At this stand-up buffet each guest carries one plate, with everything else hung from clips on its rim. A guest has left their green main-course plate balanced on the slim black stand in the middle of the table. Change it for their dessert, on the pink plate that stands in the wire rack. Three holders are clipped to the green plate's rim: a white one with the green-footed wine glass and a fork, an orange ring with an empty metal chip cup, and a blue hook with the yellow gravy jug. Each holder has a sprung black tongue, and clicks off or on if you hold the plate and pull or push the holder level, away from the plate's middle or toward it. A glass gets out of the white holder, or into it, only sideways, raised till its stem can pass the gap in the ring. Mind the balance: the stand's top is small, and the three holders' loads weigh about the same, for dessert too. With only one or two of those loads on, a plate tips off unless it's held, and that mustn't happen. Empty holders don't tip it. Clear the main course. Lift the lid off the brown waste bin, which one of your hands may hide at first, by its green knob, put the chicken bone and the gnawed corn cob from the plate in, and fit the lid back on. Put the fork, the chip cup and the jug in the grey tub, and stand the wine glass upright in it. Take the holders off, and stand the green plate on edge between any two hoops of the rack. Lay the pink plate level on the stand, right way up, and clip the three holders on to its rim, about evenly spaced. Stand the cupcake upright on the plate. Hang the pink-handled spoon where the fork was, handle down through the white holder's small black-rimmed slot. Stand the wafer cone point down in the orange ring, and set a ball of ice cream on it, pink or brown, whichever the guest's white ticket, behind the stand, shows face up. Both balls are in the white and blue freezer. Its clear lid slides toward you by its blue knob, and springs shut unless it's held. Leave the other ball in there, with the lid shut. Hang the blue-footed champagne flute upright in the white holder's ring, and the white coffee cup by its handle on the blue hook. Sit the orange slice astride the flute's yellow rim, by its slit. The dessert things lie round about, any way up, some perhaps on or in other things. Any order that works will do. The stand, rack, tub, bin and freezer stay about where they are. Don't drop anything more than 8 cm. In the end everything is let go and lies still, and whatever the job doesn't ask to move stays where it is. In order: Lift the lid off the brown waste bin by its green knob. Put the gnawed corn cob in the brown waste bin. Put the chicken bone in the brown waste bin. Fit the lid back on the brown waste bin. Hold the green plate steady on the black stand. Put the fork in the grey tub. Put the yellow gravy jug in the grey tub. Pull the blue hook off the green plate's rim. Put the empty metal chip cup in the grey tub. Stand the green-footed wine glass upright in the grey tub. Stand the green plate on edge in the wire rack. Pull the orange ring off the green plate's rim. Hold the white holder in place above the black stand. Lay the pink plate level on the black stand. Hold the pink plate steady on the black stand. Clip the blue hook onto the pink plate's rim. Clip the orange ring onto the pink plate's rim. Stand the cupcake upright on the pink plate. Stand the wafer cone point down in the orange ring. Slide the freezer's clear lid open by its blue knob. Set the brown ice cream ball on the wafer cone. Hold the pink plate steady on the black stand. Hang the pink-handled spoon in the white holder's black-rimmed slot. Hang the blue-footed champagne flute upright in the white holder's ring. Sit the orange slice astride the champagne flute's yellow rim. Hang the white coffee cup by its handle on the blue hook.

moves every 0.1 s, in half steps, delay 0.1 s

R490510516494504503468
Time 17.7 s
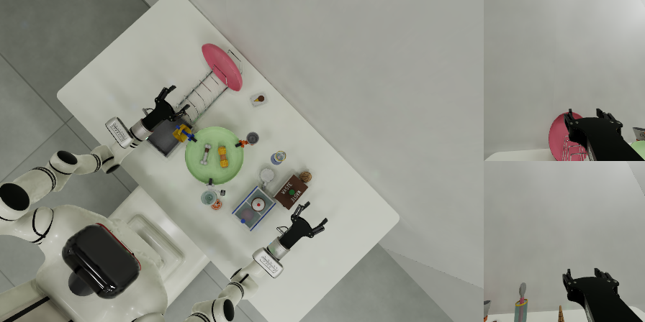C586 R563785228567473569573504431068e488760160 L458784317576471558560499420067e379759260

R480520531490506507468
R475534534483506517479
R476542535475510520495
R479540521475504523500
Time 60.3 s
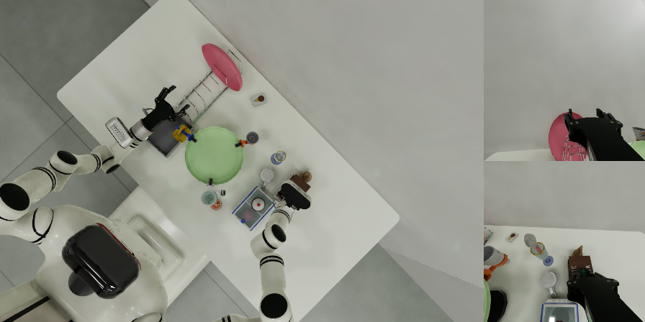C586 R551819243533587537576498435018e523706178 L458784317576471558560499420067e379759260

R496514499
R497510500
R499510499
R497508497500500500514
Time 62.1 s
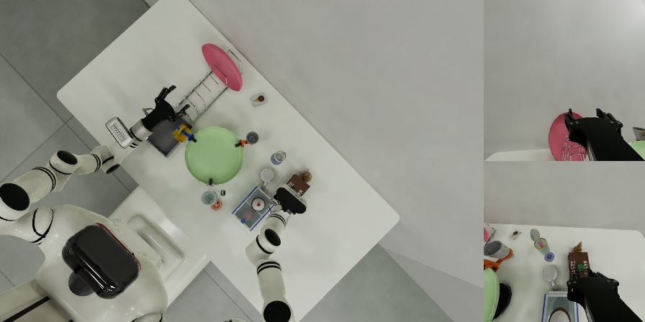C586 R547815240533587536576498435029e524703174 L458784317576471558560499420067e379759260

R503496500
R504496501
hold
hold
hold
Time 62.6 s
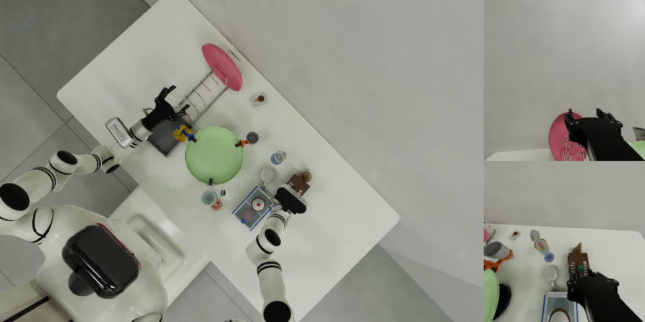C586 R548815240534587536576498435029e524704175 L458784317576471558560499420067e379759260

hold
R506512506
R508522511
R503528514
R500530511
R499522507
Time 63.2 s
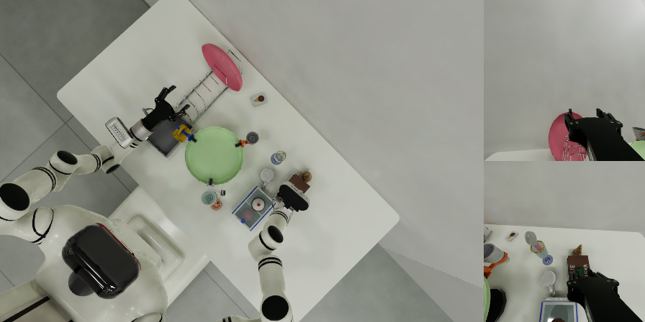C586 R551818242535586537576497435029e523706177 L458784317576471558560499420067e379759260

R494516503
R496510501500500503492
R497510500500500503492
R497506500500500500481
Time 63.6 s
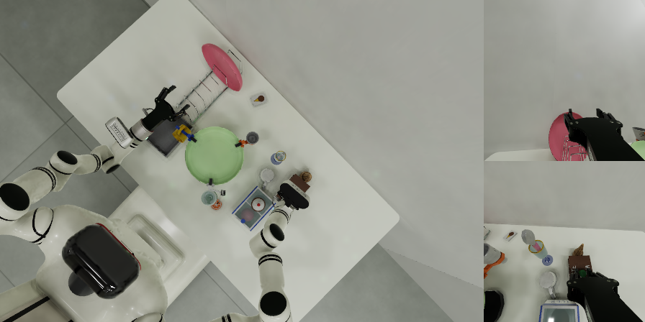C586 R551820243534587537576498435022e523708178 L458784317576471558560499420067e379759260

R494504500500500500485
R496504499499500501490
R496504499499500501490
R496504499500500500490
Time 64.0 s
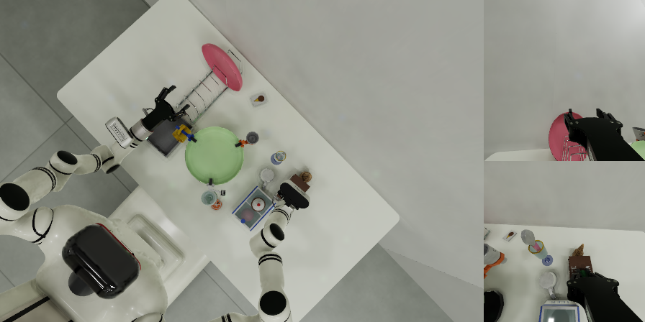C586 R551820243534587536576498435018e522708178 L458784317576471558560499420067e379759260

R496504499
R493502496
R493502496
R494502494
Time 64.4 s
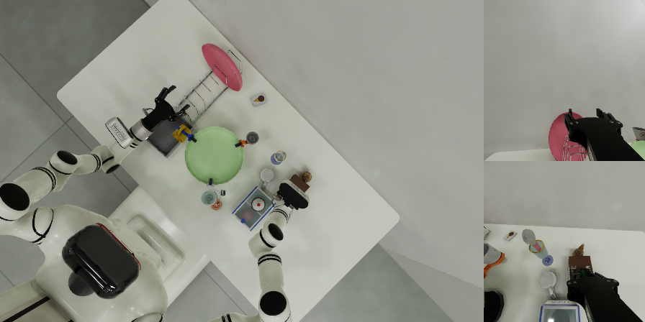C586 R550820243534586537576497435018e522708178 L458784317576471558560499420067e379759260

R497504494499500504490
R499504496496500507490
R499506496493500507490
R499506496493500507490
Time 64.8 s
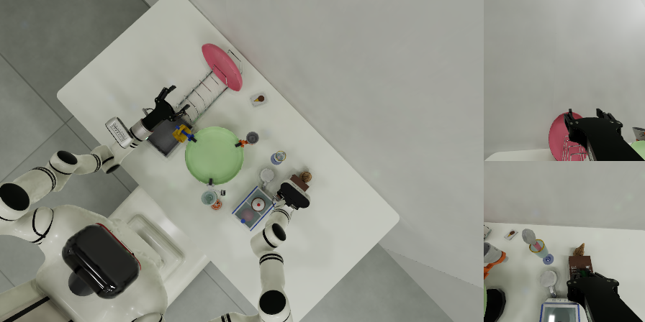C586 R550820243532588536577499436018e522707179 L458784317576471558560499420067e379759260

R497506497496500504514
R497506497500502503512
R497504497500500500508
hold
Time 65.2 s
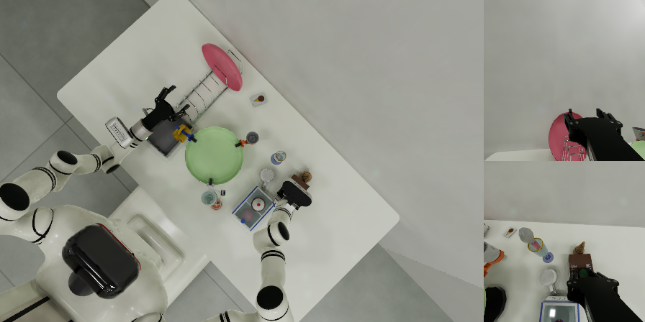C586 R550822243529590534577499436028e521706181 L458784317576471558560499420067e379759260

hold
hold
R497484497
R493472490
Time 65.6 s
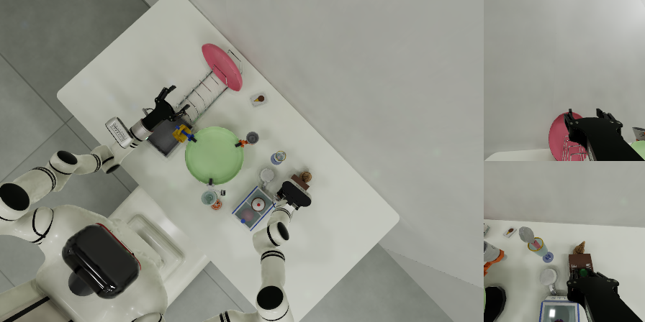C586 R549821242529590533577499436028e522705181 L458784317576471558560499420067e379759260

R496464490
R499464487
R501476493
R504488499
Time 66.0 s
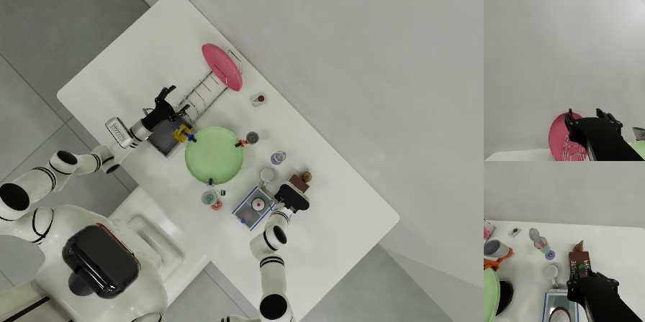C586 R547816240529590533577499436028e523701178 L458784317576471558560499420067e379759260

R504496501
hold
hold
hold
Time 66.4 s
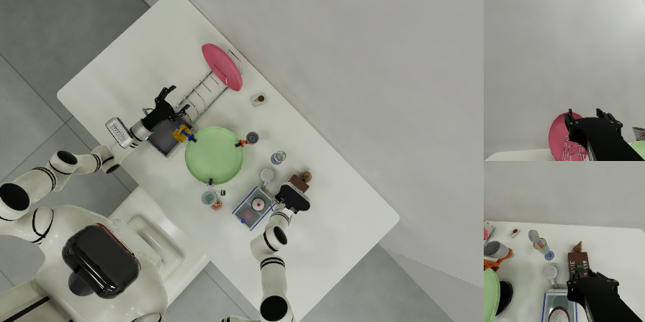C586 R548815240529590533577499436028e523700178 L458784317576471558560499420067e379759260

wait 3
R504512504
R508522508
R501520504
R497520503
R501520504
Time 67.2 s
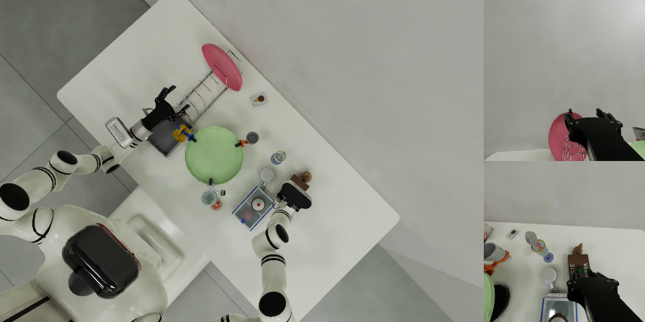C586 R550817242530589534577499436028e522702179 L458784317576471558560499420067e379759260

R500522503
R496514501
R494512500
R497510500
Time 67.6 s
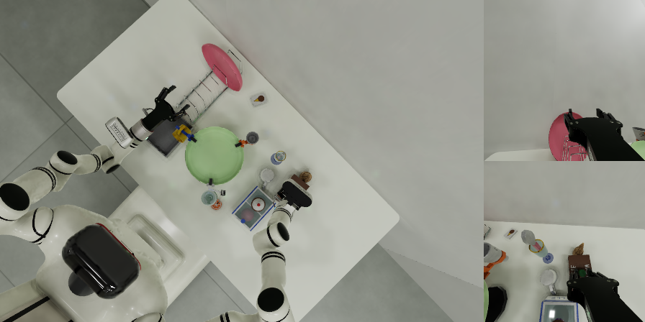C586 R550820243530589534577499436028e522704181 L458784317576471558560499420067e379759260

R499510499499500501492
R499510499499500501492
R497506500500502503481
R496504501501500501485
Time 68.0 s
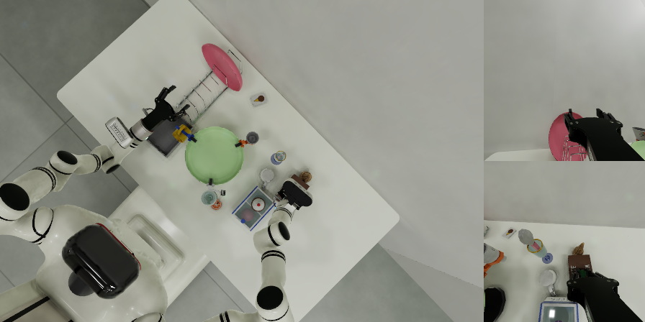C586 R550821243530589534577499436020e521705181 L458784317576471558560499420067e379759260

R499504499500500500490
R497504497499500501490
R497502497499500501490
R494502494
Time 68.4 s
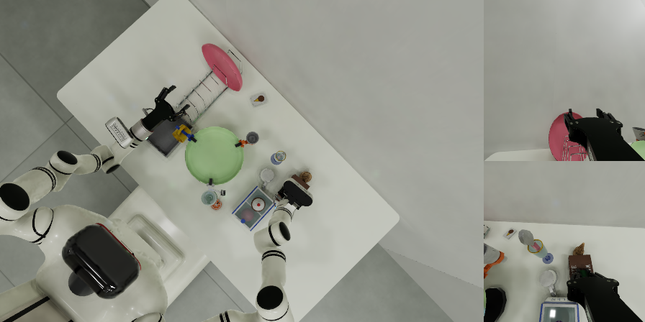C586 R550821243529589534576499436018e521705181 L458784317576471558560499420067e379759260

R493502493
R496502493497500503490
R499504496493500504490
R501504499493502504490
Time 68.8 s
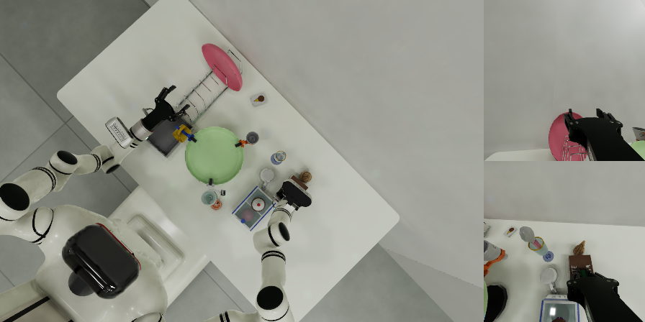C586 R549822242528590532577499436018e521705181 L458784317576471558560499420067e379759260

R499504501494502506490
hold
R497502500
hold
